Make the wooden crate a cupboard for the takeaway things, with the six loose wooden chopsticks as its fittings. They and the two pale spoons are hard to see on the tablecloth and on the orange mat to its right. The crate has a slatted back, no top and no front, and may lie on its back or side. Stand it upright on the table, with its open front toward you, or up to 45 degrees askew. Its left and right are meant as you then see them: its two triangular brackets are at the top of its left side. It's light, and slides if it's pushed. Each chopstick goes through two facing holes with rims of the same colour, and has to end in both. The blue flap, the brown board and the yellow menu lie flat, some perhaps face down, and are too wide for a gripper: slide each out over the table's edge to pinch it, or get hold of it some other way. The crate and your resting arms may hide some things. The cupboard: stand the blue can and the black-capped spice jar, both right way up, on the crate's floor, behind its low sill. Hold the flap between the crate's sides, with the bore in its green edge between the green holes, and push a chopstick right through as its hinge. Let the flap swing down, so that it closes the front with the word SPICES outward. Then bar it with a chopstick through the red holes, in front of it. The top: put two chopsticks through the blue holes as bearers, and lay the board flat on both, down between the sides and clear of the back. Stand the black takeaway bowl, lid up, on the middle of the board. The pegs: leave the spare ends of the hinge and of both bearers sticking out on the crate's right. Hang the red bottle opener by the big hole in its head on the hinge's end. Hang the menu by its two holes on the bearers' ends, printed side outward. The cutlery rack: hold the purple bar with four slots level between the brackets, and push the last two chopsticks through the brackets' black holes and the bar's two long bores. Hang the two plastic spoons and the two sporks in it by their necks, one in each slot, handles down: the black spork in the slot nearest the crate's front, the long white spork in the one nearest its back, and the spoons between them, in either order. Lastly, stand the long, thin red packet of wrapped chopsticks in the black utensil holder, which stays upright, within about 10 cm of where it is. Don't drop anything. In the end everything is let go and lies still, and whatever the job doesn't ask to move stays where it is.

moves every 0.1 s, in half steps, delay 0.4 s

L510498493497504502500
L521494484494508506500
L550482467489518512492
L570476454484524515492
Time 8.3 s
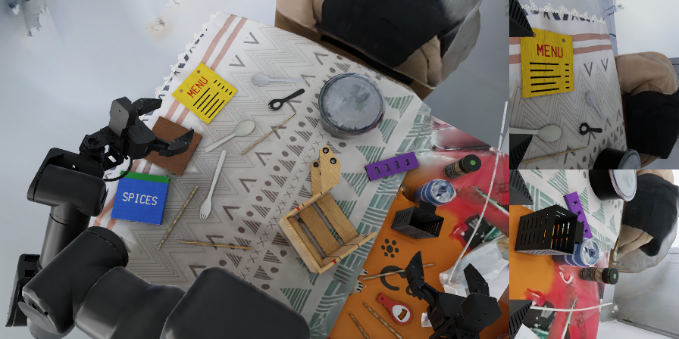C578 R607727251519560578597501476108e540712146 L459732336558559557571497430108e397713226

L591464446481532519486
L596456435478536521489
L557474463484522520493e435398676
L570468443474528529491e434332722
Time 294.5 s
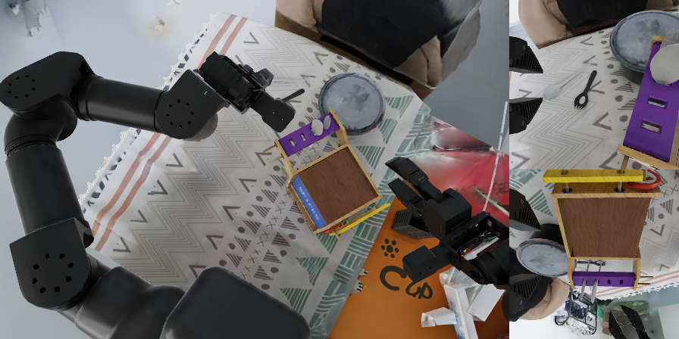C578 R574701292463565567469424557056e611649166 L508716348520591537444542428030e416663312

L527588568455450489494
L519580555466462491495
L509572540475472495500
L503556519487484499500
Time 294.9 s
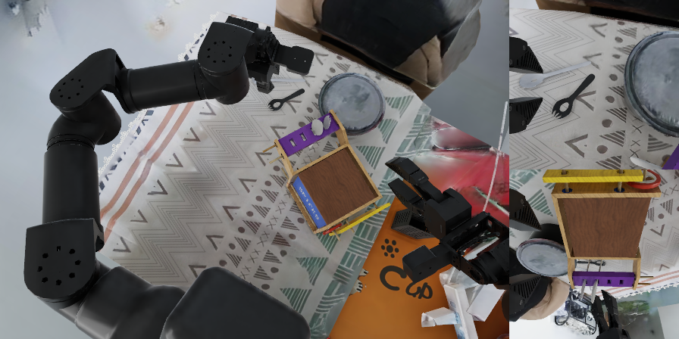C578 R574701292463565567469424557056e611649166 L516734361519597513476517405029e433671312

L498540508496494500500
L498524501
L499516498
L502508499
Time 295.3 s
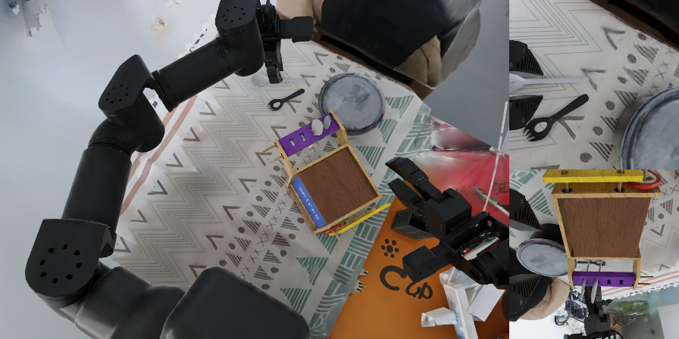C578 R574701292463565567469424557056e611649166 L519749370522598499496500400025e449674310

hold
hold
hold
hold
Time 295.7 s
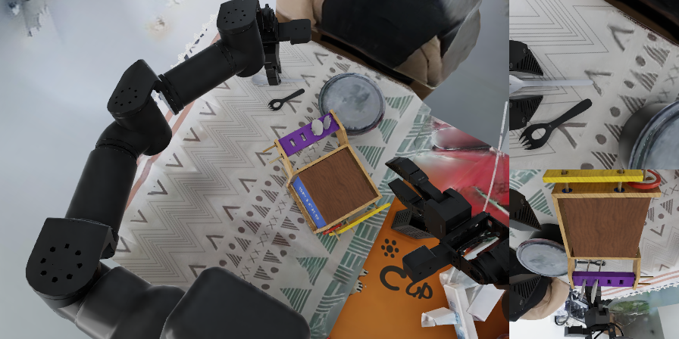C578 R574701292463565567469424557056e611649166 L519752370521598498496499400025e451675310

L501502502502496499500
L500506504503490501500
L499510503500494500500
L503510501
L498512501
L500512500
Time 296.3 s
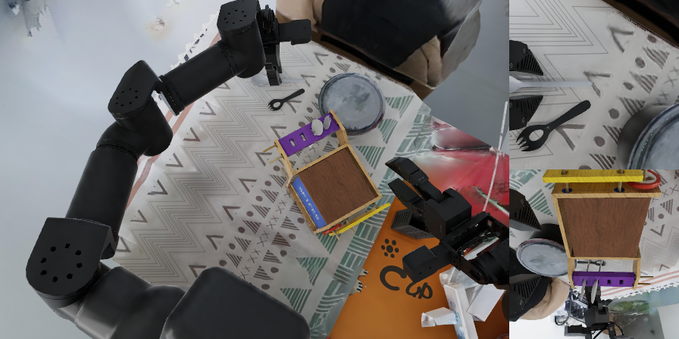C578 R574701292463565567469424557056e611649166 L519753370521598500500500400025e452676309

L499510498
L499508498
L500506500
L500506500
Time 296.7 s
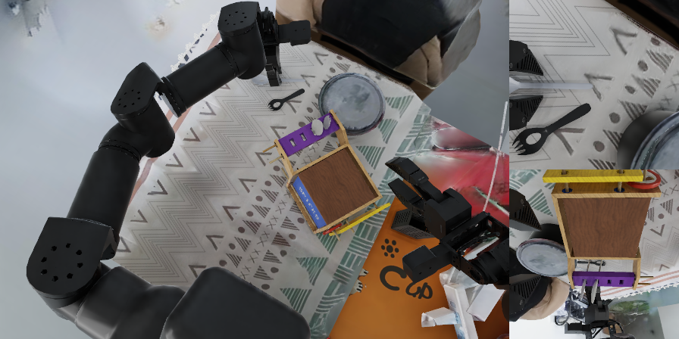C578 R574701292463565567469424557056e611649166 L519755371522598500500500400025e453677309

L500506500
L500506500
L500506500
L502504499
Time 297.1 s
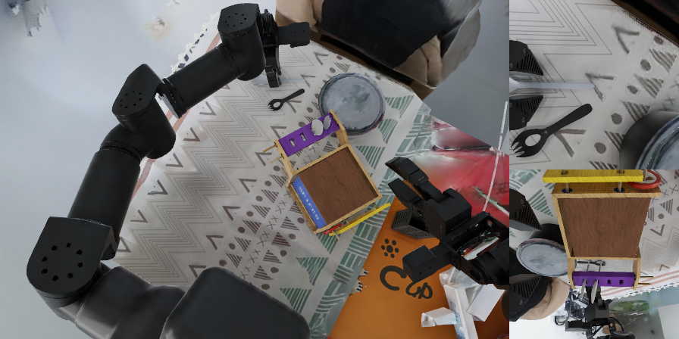C578 R574701292463565567469424557056e611649166 L519756370522598500500500400025e453677308

L500506500
L500506500
L499506498
L499508498
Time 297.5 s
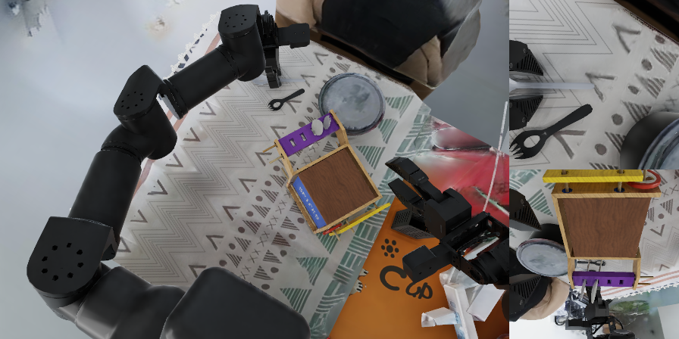C578 R574701292463565567469424557056e611649166 L519757370522598500500500400025e454677308

L500500500
hold
hold
hold
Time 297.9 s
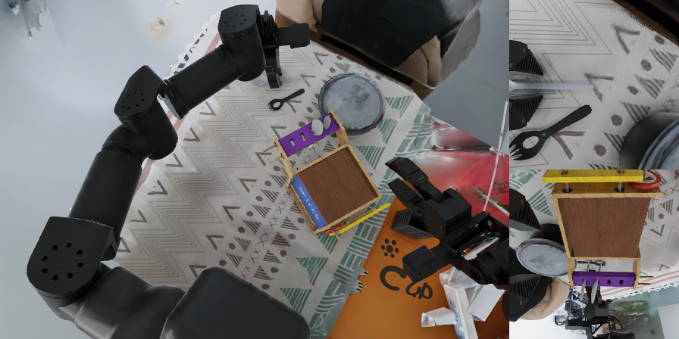C578 R574701292463565567469424557056e611649166 L519758371522597500500500400025e454677308

L500500500500500500475
L500500500500500500475
L500502500500500500483
L499502498500500500492
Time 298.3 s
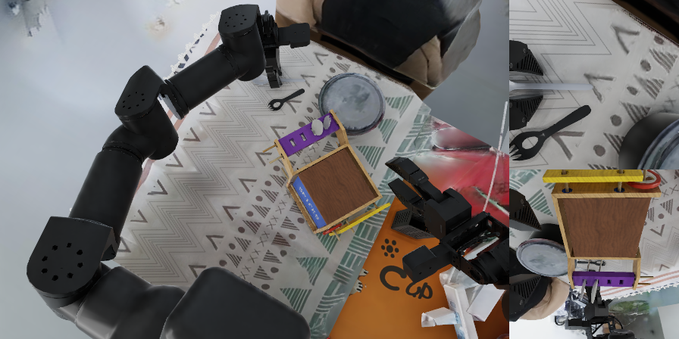C578 R574701292463565567469424557056e611649166 L519758371522598500500500400025e454677308

L499502498500500500492
L499502498500500500492
L498482501
L498464501
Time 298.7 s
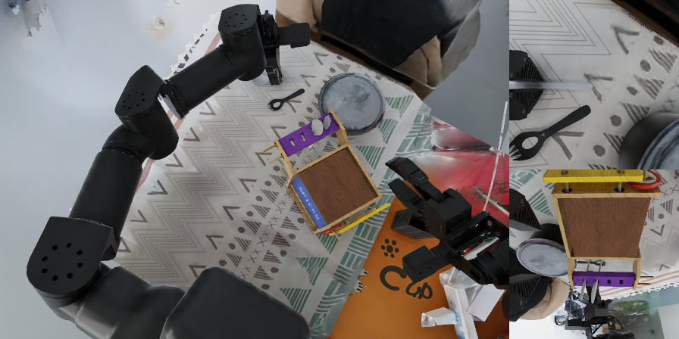C578 R574701292463565567469424557056e611649166 L519757371522598500500500400008e454677308

L500434504
L500414504
L502440506
L502478506
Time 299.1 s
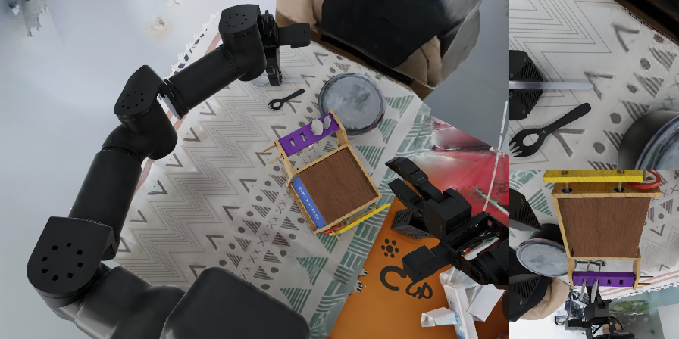C578 R574701292463565567469424557056e611649166 L519755370522598499500499400008e453676309

hold
hold
hold
hold
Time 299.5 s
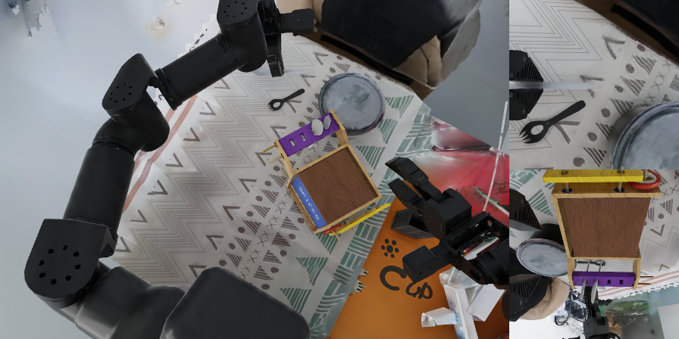C578 R574701292463565567469424557056e611649166 L520744370522597500500500400008e450673311

hold
hold
L496492498506504501492
L493484493509510503492
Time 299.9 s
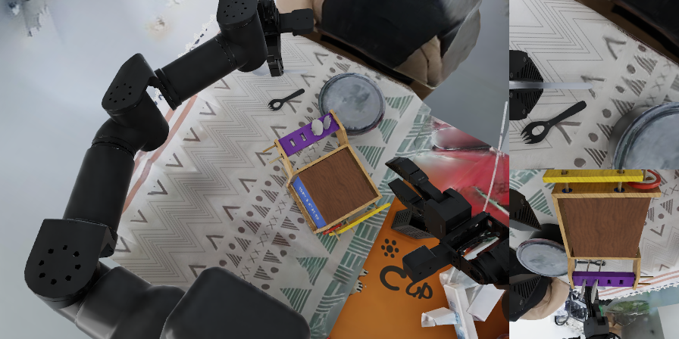C578 R574701292463565567469424557056e611649166 L519744371522598500500500400008e449673311

L485464484520522506492
L478446474530532506492
L473430465539542508492
L471424459543548511492
L471418459544550512492
L471418459544550512492
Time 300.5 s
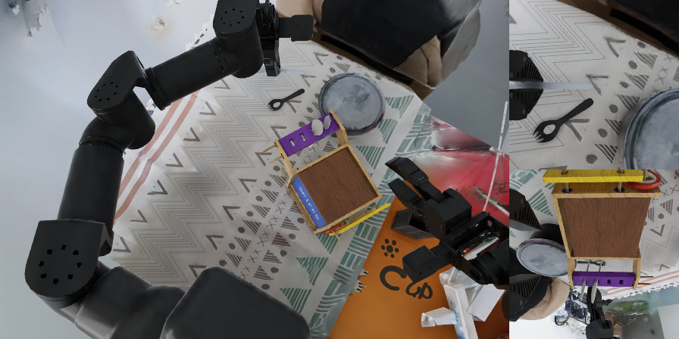C578 R574701292463565567469424557056e611649166 L515737369519598512487514402008e439672312

L473418458543548511492
L472420456543548511492
L479424456545548511492
L485432455545548511492
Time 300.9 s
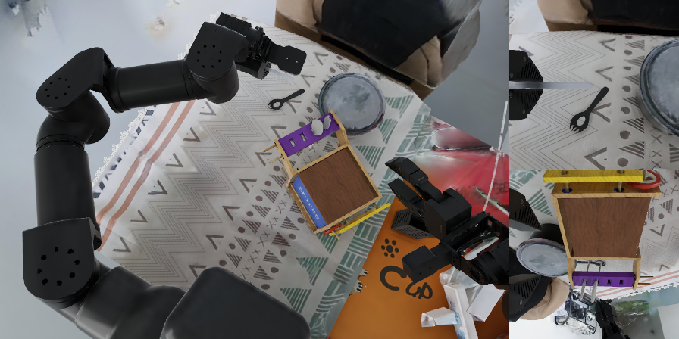C578 R574701292463565567469424557056e611649166 L508721362518592536454540421008e420666312

L499440451544548512492
L503444450544548512492
L516452447544548512492
L521458448544546512492e467502478
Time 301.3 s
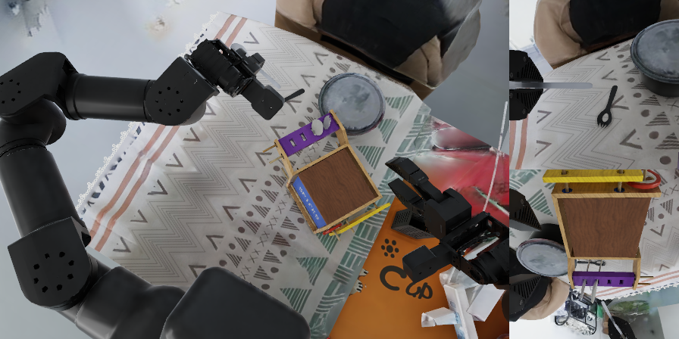C578 R574701292463565567469424557056e611649166 L503706354527578556428556458008e404660308

L536468441544548512492e479508485
L541474442543546511492
L547478441541546512492
L551482439542546513492
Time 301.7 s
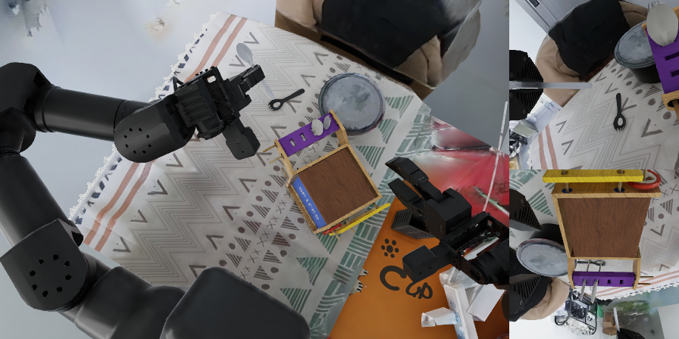C578 R574701292463565567469424557056e611649166 L506695344543560568416555504008e395657304

L552480440544546512492
L552482437544546512492
L553480439544546512492
L555480438544546512492
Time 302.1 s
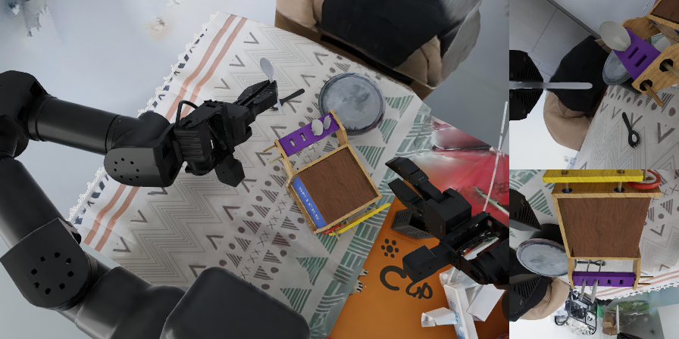C578 R574701292463565567469424557056e611649166 L515689333561542567421539547008e393658302

L544492450535538510492
L533506462526530507492
L519520481514516503492e504520500
L506534494e503526498
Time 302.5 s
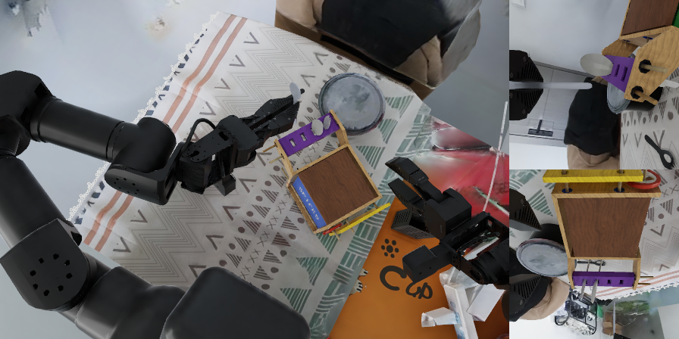C578 R574701292463565567469424557056e611649166 L526685321579528555441512580008e394658303

L502530499
L502520499
L502508499
L502504499
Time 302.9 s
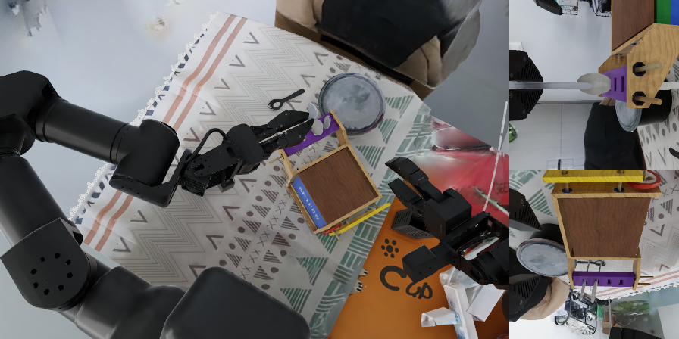C578 R574701292463565567469424557056e611649166 L530688316585524547452500588008e395659304

hold
hold
L503506501499502503492
L503512501
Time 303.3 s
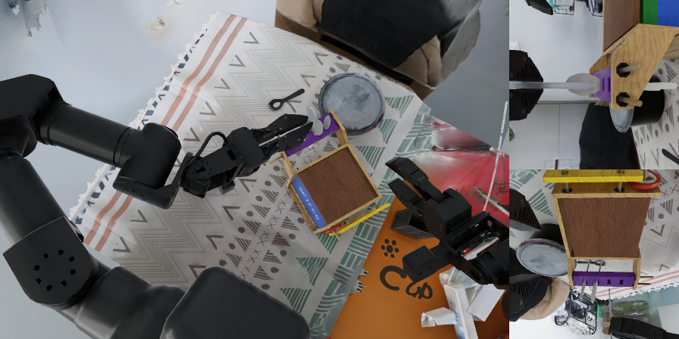C578 R574701292463565567469424557056e611649166 L530691315585525547452500588008e396661304

L503510501499500503492
L502512499
L500514500
L498516501
L500510500
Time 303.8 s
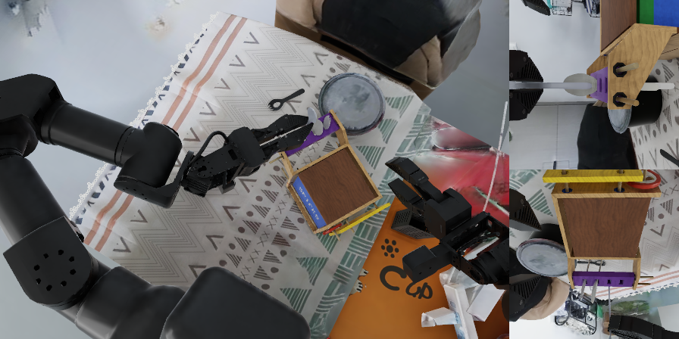C578 R574701292463565567469424557056e611649166 L531692315585526546452500588008e396661304

L500510500
L500512500
L500516500
L502510499
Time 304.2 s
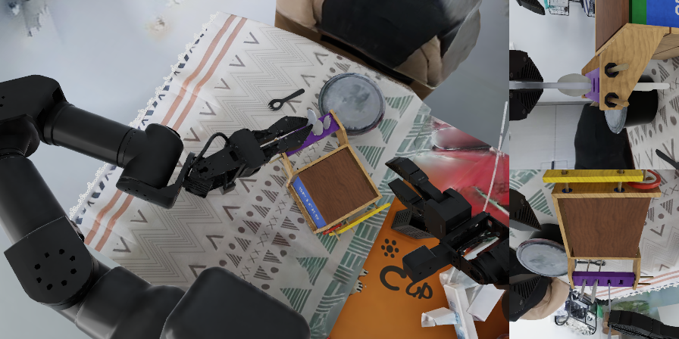C578 R574701292463565567469424557056e611649166 L531694315585527546452500588008e396662304

L502510499
L500510500
L500516500
L500510500
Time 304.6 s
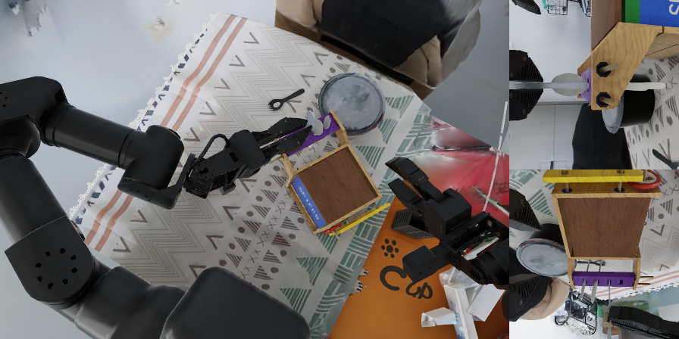C578 R574701292463565567469424557056e611649166 L531696315585527546452500588008e396663304

L500506500
hold
hold
hold
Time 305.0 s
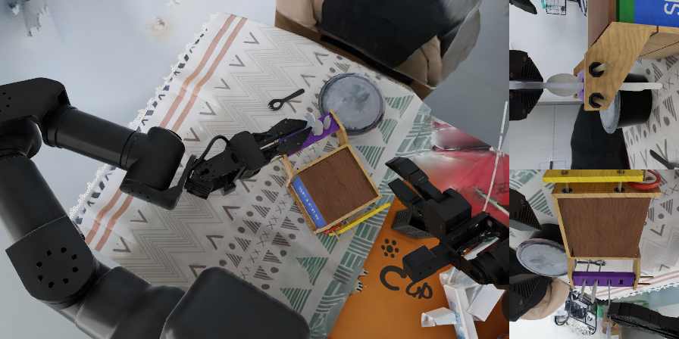C578 R574701292463565567469424557056e611649166 L531698315585527546452500588008e397664304

L500506500
L500512500
L500528500
L499540498
L499546498
L501544497
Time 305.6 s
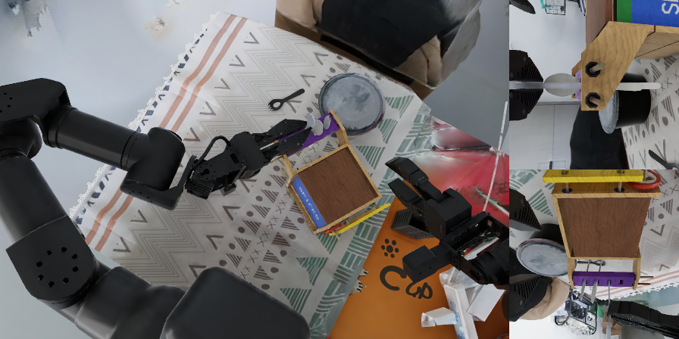C578 R574701292463565567469424557056e611649166 L531699315585526546452500588008e397665304

L499530498
L499522498
L500508500
hold
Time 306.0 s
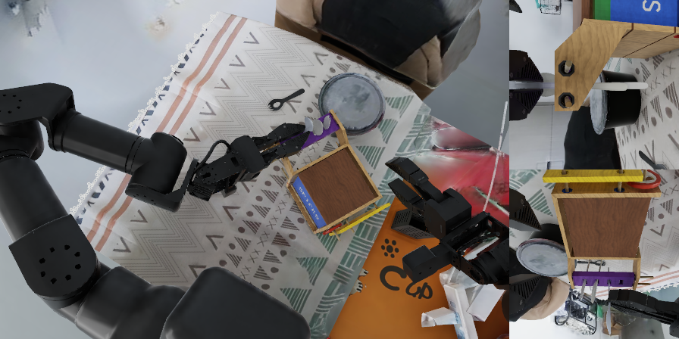C578 R574701292463565567469424557056e611649166 L531707315585526546452500588008e397667303

hold
hold
L502500499500502500504
hold
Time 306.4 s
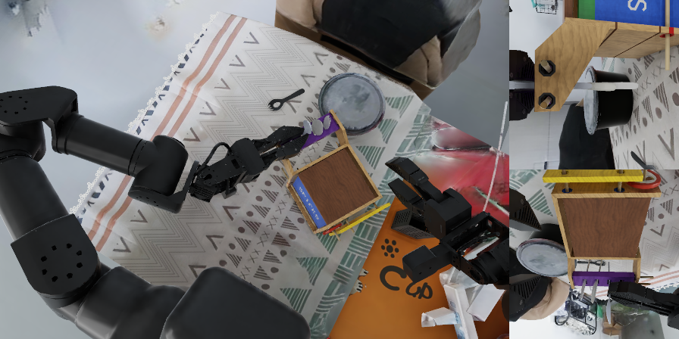C578 R574701292463565567469424557056e611649166 L531709315585527546452500588008e397668303

L498500501500500500514
hold
L498498504500498500508
L499498503
L500500500500500500509
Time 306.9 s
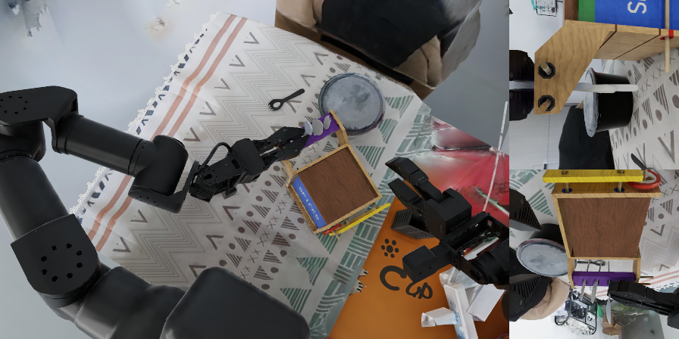C578 R574701292463565567469424557056e611649166 L531710315585527545453500588010e397668303

L500500500500500500509
L500498500500500500517
L500498500500500500513
L500498500500500500509
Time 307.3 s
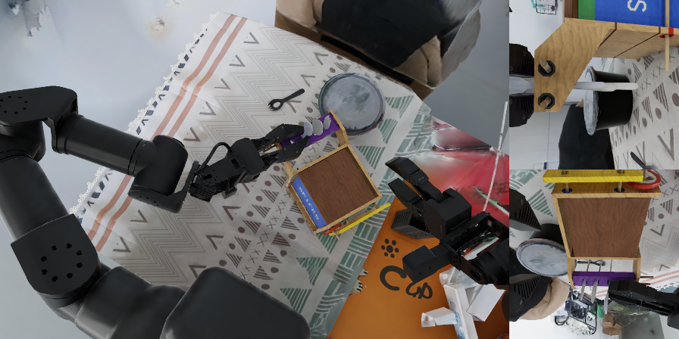C578 R574701292463565567469424557056e611649166 L531710315585527546453500588021e397668303

L498500501
L480490491
L461478480
L458476475
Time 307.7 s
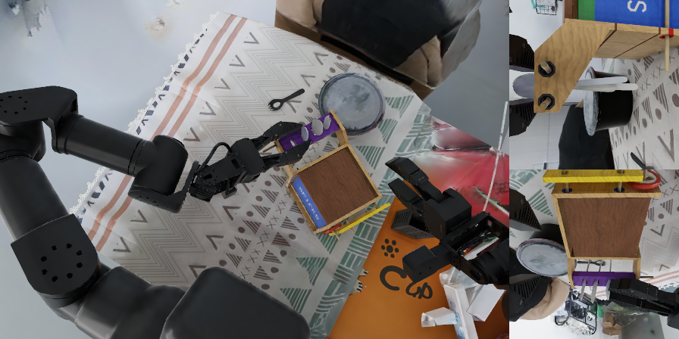C578 R574701292463565567469424557056e611649166 L531710315585527546453500588036e396668302

L464478478
L476486485
L485490491
L492496495
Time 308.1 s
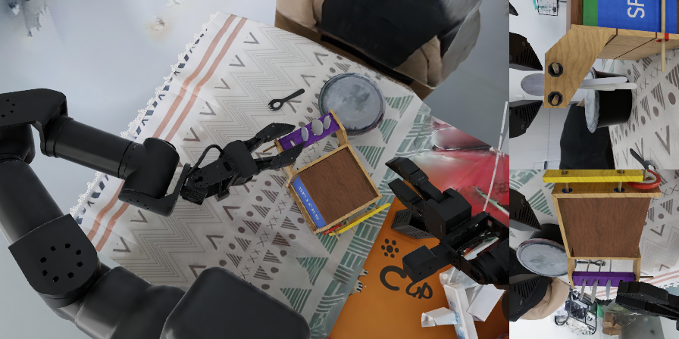C578 R574701292463565567469424557056e611649166 L525707312585527546452500588037e392666300

hold
hold
hold
L497494499496494500500
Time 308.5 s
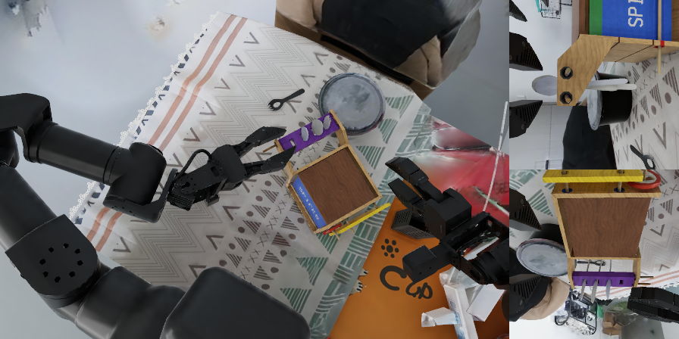C578 R574701292463565567469424557056e611649166 L521705310585527546452500588037e388664297

L496492500492488498500
L497478499483476496500
L494472502473466496500
L494456499467458493500
L492454503462450493500
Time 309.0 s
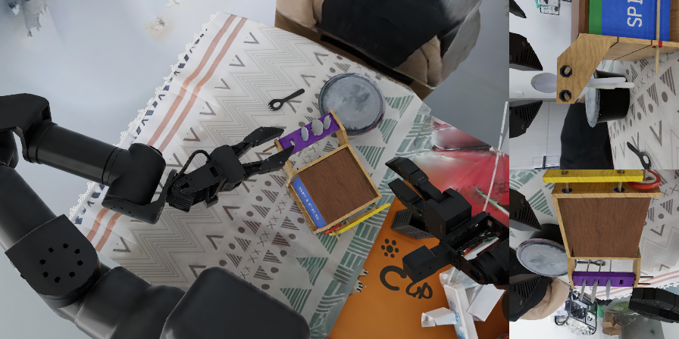C578 R574701292463565567469424557056e611649166 L520704311583528549449503586037e390664299

L494450499464450492500
L493450500464450492500
L494452502462448493500
L493452504462448493500e619312547
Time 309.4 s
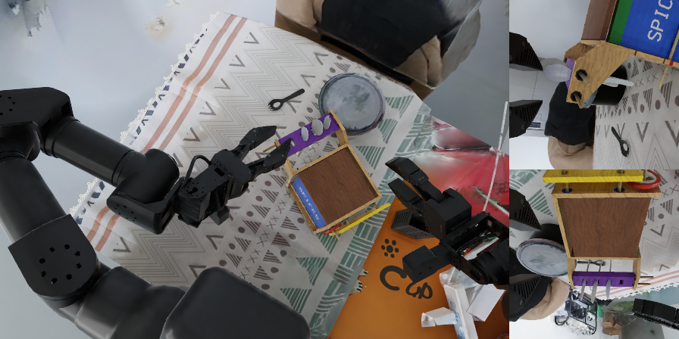C578 R574701292463565567469424557056e611649166 L517699312564541565424522561037e401666305

L492454505462448493500e615218519
L473450520463436498500e591240489
L463438531461424499496e570294469
L471430528465426497500e541364464
